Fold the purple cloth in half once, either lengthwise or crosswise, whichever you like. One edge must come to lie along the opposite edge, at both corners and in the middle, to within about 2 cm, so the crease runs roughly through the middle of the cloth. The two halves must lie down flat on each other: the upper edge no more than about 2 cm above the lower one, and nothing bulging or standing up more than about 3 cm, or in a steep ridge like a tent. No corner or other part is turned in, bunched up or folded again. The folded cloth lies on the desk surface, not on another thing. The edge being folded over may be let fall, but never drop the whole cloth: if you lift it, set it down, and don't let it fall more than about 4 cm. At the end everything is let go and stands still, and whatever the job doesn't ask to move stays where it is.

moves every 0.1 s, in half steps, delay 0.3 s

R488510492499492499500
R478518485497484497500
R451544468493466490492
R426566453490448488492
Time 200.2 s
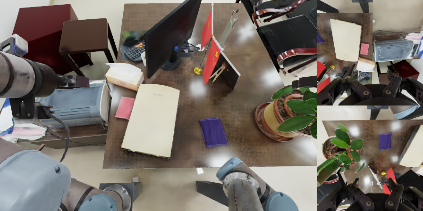C565 R619600315497589546400497501087 L436596311499587549400500499087

R403594437487430482485
R388618427485416478485
R384638420482406475483
R383652417481402474486
R391664418481398474483
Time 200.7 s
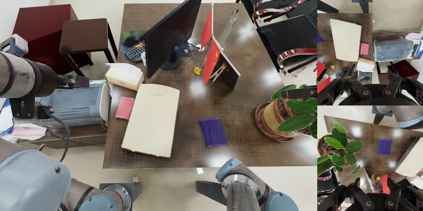C565 R609609309492591541403502477079 L436596311499587549400500499087

R399674420481398474485
R412682427481396474483
R422688431481396474485
R435694435481396474484
R447700440481398474486
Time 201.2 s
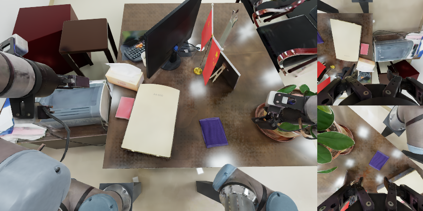C565 R592633297487596526428509431060 L436596311499587549400500499087

R460700446481400474491
R468698452481402474493
R480680460482412478500
R487664464484420479500
R493628472488436483500
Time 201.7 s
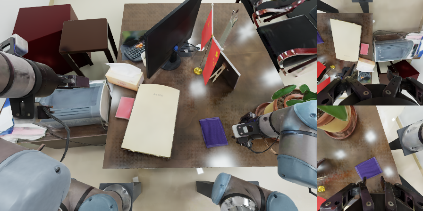C565 R584662288491599510475507403044 L436596311499587549400500499087

R496600480490452488500
R498564487494468492500
R500538492497482494500
R500520494497490497500
R500510497
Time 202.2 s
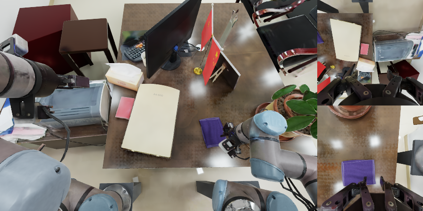C565 R582683284499600501511501401043 L436596311499587549400500499087

R501506499
R500504500
hold
hold
hold
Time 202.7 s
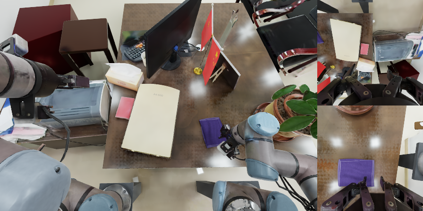C565 R582686284500600500515500401043 L436596311499587549400500499087

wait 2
R501510499
R501522499
R504540498
R504554498
R504562498
R504564498
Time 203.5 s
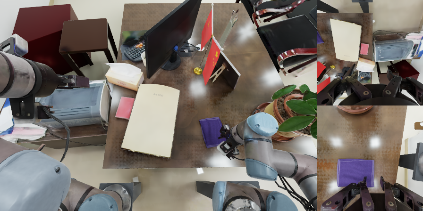C565 R582687284500600500515500401043 L436596311499587549400500499087

R504560498
R501556499
R501544499
R501534499
R500522500500500500460
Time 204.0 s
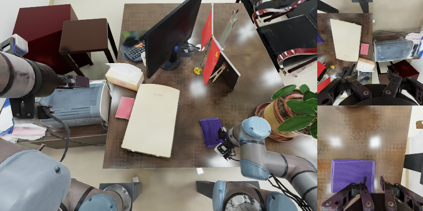C565 R583696283500600500515500401043 L436596311499587549400500499087

R500514500500500500460
R501508501500500500460
hold
R500502500500500500468
R500500500500500500485
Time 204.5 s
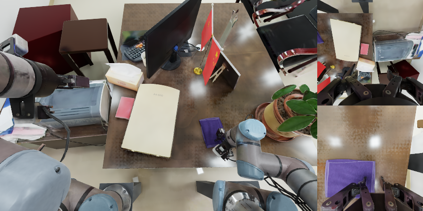C565 R583700283500600500515500401037 L436596311499587549400500499087

R500500500500500500491
R500500500500500500491
R500490500500500500491
R501480501
R499458513
R497436524
R495422547
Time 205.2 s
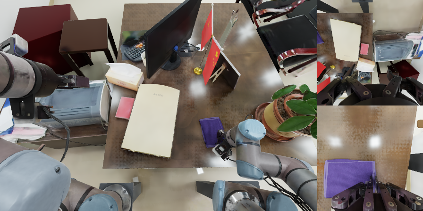C565 R583701283500600499515499401009 L436596311499587549400500499087

R490412567
R485418590
R482428608
R479450623
R478468632
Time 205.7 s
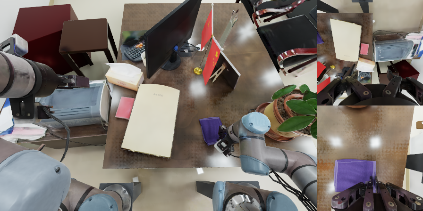C565 R582691289500600499515499401009 L436596311499587549400500499087

R477496634
R478518632
R481540615
R483558601
R487566576
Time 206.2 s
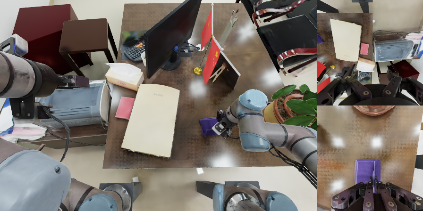C565 R579685308500600499515499401009 L436596311499587549400500499087

R489568556
R493558537
R495546523
R496530513
R499518507
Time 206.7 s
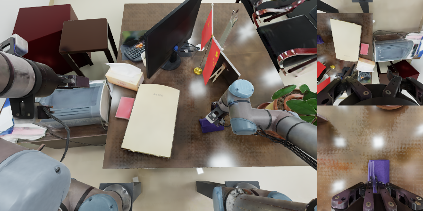C565 R577694320500600499515499401009 L436596311499587549400500499087

R499508504
R499504501
hold
R499500499500500500535
R499498499500500500535
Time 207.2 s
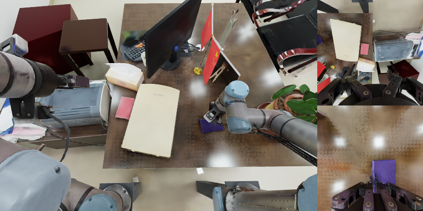C565 R577698322500600499515499401009 L436596311499587549400500499087

R499492499500500500540
R500484500500500500540
R500466500500500500540
R500450500500500500540
R500428497503500500540
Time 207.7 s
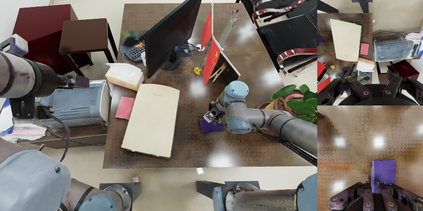C565 R577698321500600499515499401033 L436596311499587549400500499087

R501412493503500500538
R504396484503500500532
R505384477500500500519
R507382471
R507380466
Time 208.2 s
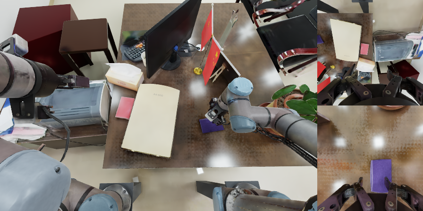C565 R577689320500600500515500401083 L436596311499587549400500499087

R507398469
R506416470
R505442480
R504464487
R503478494
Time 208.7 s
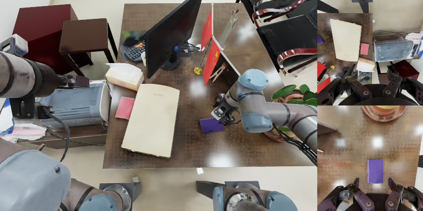C565 R578672316500600499515499401087 L436596311499587549400500499087

R504488498
R503492500
R503494503
R501496501
hold
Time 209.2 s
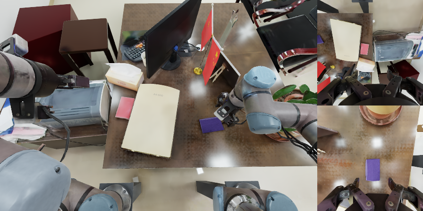C565 R578668314500600499515499401087 L436596311499587549400500499087

hold
hold
hold
hold
hold
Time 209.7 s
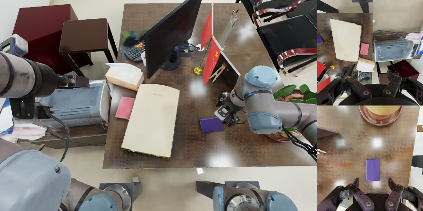C565 R578668314500600499515499401087 L436596311499587549400500499087

hold
hold
hold
hold
hold
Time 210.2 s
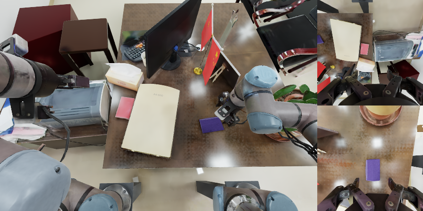C565 R578668314500600499515500401087 L436596311499587549400500499087

hold
hold
hold
hold
hold
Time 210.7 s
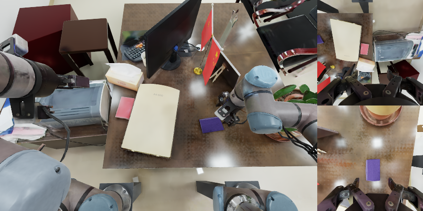C565 R578668314500600500515500401087 L436596311499587549400500499087

done
